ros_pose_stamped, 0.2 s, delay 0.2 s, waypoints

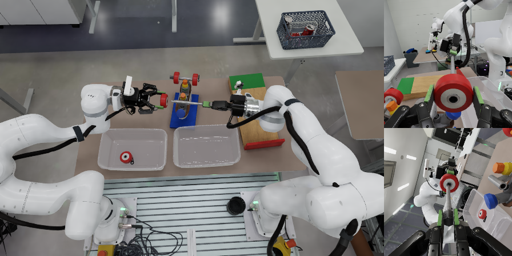R 379 -86 309, 16 99 1, 37 -6 -93, 17. L 407 100 309, -15 -99 -1, -98 15 -12, 62. Camera -146 5 1179, 43 -3 -90, -5 -100 1
right_pose: {position: {x: 0.3787, y: -0.0855, z: 0.3091}, orientation: {x: -0.700, y: -0.079, z: -0.192, w: 0.683}}
right_gripper: {position: 0.0168}
left_pose: {position: {x: 0.4067, y: 0.0999, z: 0.3094}, orientation: {x: 0.429, y: -0.565, z: 0.492, w: 0.504}}
left_gripper: {position: 0.0623}

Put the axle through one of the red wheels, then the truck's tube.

right_pose: {position: {x: 0.3787, y: -0.0854, z: 0.3087}, orientation: {x: -0.701, y: -0.076, z: -0.190, w: 0.683}}
right_gripper: {position: 0.0003}
left_pose: {position: {x: 0.4048, y: 0.0842, z: 0.3139}, orientation: {x: 0.429, y: -0.566, z: 0.492, w: 0.504}}
left_gripper: {position: 0.0229}
